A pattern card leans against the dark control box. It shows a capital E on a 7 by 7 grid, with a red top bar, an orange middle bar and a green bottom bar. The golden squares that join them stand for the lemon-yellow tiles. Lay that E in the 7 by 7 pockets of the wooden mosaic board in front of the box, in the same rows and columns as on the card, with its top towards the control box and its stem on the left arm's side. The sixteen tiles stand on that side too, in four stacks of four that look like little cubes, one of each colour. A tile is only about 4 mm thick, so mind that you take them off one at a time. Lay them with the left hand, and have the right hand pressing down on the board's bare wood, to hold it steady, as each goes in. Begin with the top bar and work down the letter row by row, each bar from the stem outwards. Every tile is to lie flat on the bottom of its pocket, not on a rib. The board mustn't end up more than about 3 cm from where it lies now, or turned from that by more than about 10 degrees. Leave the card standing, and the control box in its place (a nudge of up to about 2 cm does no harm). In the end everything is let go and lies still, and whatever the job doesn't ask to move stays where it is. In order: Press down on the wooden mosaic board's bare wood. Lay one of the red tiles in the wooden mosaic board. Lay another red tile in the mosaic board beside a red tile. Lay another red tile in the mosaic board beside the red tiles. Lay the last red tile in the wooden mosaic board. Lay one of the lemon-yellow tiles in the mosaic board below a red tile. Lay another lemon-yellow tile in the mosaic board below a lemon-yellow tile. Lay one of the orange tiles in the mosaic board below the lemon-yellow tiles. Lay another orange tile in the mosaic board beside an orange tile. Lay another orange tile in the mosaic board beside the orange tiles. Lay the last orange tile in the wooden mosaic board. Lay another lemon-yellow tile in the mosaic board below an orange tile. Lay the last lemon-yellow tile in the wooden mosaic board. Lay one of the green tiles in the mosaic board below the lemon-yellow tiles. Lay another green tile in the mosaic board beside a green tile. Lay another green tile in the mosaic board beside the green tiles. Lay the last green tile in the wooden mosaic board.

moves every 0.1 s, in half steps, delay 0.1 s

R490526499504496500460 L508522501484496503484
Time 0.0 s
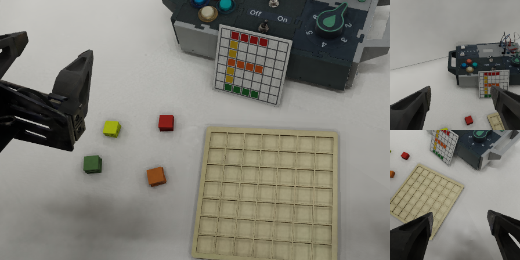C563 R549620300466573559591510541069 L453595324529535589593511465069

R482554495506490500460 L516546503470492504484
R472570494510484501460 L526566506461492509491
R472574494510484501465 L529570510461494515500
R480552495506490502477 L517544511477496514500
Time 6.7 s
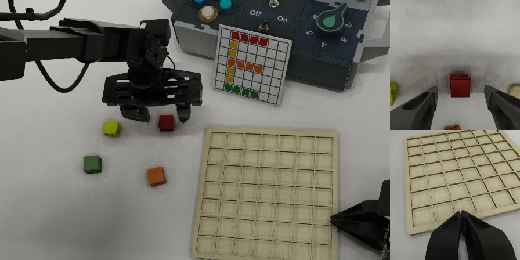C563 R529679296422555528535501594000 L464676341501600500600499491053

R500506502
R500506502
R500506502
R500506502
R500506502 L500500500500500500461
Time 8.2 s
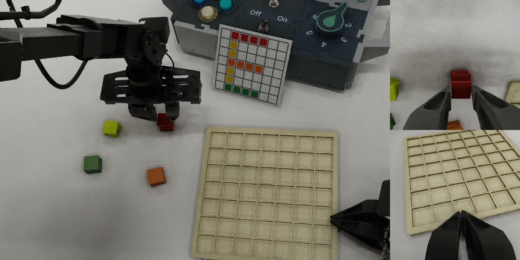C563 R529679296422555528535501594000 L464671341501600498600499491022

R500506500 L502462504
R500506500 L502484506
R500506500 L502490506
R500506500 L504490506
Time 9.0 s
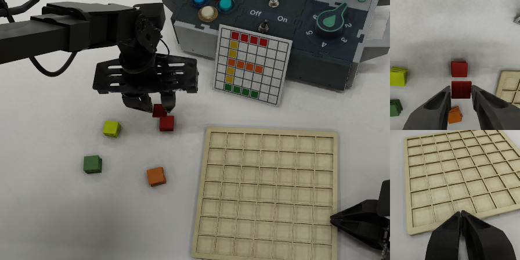C563 R529679296422555528535501594000 L464666341501600499600499491022

R500506500
R500506500
R500506500 L523504490
R500506502 L547510483500502500490
R500506500 L570518475
R500506500 L580526470498508500490
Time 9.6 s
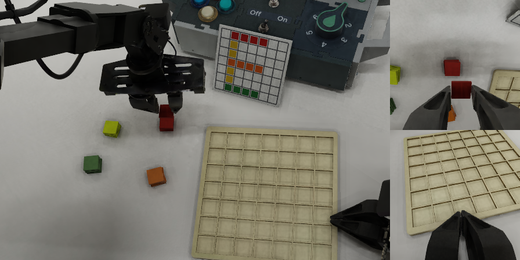C563 R529679296422555528535501594000 L470666339501600500600499492022

R500506500 L566528473498506502490
R500506500 L562532474
R500506500 L560534474498504502490
R500506500 L558532474
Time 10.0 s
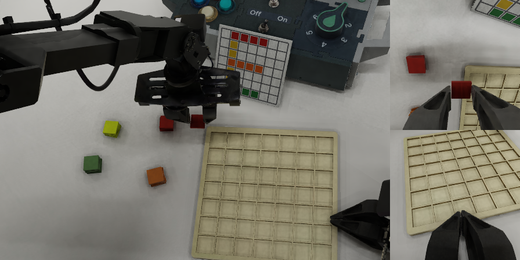C563 R529679296422555528535501594000 L482670335501600500599499490022

R500506500 L539524483
R500506500 L531524486
R500506500 L527524488498502500490
R500506500 L527524484
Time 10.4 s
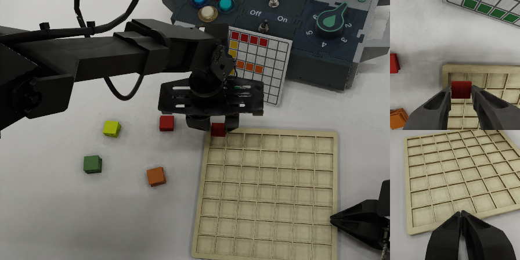C563 R529679296422555528535501594000 L488673333501600499599499489022

R500506500 L525522484
R500506500 L521520487500504502490
R500506500 L517516489
R500506500 L512518493
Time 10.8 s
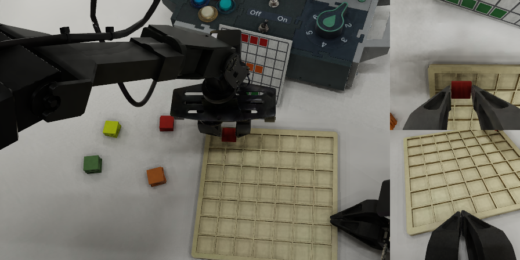C563 R529679296422555528535501594000 L492675332501600500599499487022

R500506500 L508522495
R500506502 L504526498
R500506500 L504522498
R500506500 L504518496
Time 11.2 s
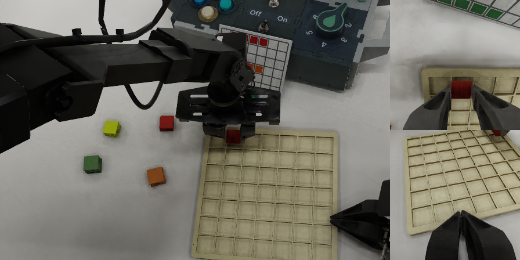C563 R529679296422555528535501594000 L493677332501600500599499487022

R500506500 L502512496
R500506502 L502510494
R500506500 L502508496
R500506500 L502510494
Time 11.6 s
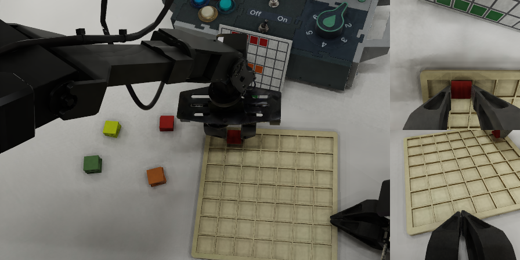C563 R529679296422555528535501594000 L493678332501600500599499487022

R500506500 L502506494
R500506500 L500506496
R500506500
R500506500
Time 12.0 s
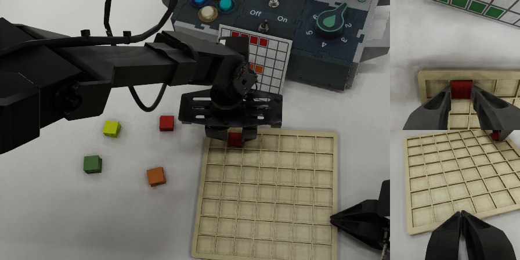C563 R529679296422555528535501594000 L494679332501600499599499487022

R500506500
R500506500
R500506500 L498500498
R500506500
R500506500
R500506500
R500506500
R500506500
R500506500
R500506500
R500506500
R500506500
R500506500 L498500496
R500506500
R500506500
R500506500
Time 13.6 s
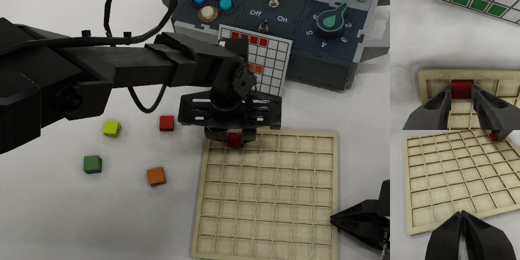C563 R529679296422555528535501594000 L493679331501600499599499487022

R500506500
R500506500
R500506500
R500506500
R500506500
R500506500
R500506500 L502498500
R500506500 L504498500500498500490
R500506500
R500506500
R500506500
R500506500
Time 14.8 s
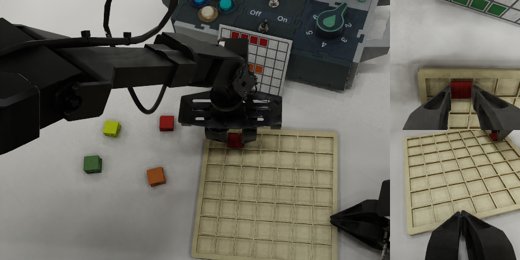C563 R529679296422555528535501594000 L493679331501600499599499488022

R500506500
R502506500
R500506500
R502506500
R502506500 L502500502500500500514
R500506500 L502500502500500500506
R500506500
R502506500
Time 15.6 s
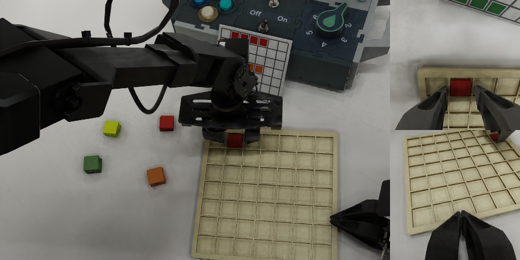C563 R529679296422555528535501594000 L494679331500600499599499487028

R500506500
R500506500
R502506500
R500506500 L498490500
R500506500 L498480500
R502506500 L475468510500498498520
R500506500 L451458519502498498520
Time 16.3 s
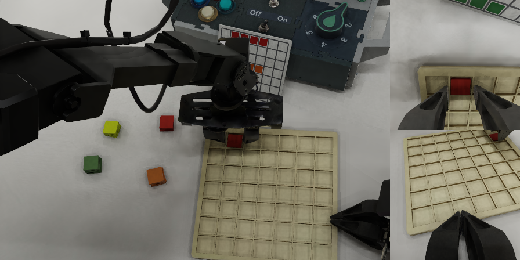C563 R529679296422555528535501594000 L493676331501600499599499487036

R502506500 L425466523500496500512
R502506500 L411478522
R500506500 L425488515
R502506500 L427498515498496500500
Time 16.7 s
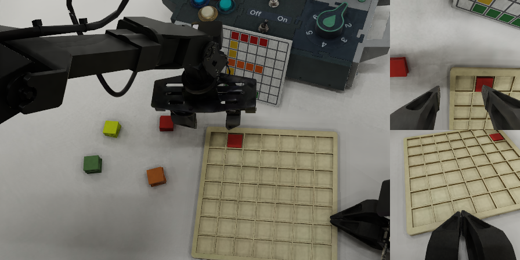C563 R529679296422555528535501594000 L481672336501600500599499489047

R502506500 L427504513
R502506500 L431506513
R500506500 L439510512
R500506500 L452514507500498500500
